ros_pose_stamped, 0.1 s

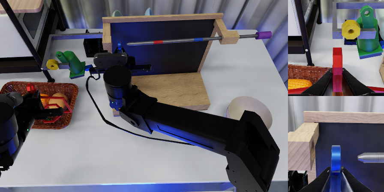R 440 46 272, 100 5 -1, 5 -100 1, 11. L 277 252 280, 94 6 -34, 7 -100 1, 10. Camera -4 -4 699, 55 -4 -84, -3 -100 3
right_pose: {position: {x: 0.4400, y: 0.0462, z: 0.2724}, orientation: {x: -0.711, y: -0.023, z: -0.702, w: 0.015}}
right_gripper: {position: 0.0108}
left_pose: {position: {x: 0.2767, y: 0.2523, z: 0.2797}, orientation: {x: -0.819, y: -0.029, z: -0.573, w: 0.015}}
left_gripper: {position: 0.0098}

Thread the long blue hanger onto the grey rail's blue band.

right_pose: {position: {x: 0.4422, y: 0.0457, z: 0.2748}, orientation: {x: -0.707, y: -0.028, z: -0.706, w: 0.024}}
right_gripper: {position: 0.0000}
left_pose: {position: {x: 0.2767, y: 0.2523, z: 0.2797}, orientation: {x: -0.820, y: -0.029, z: -0.572, w: 0.015}}
left_gripper: {position: 0.0000}
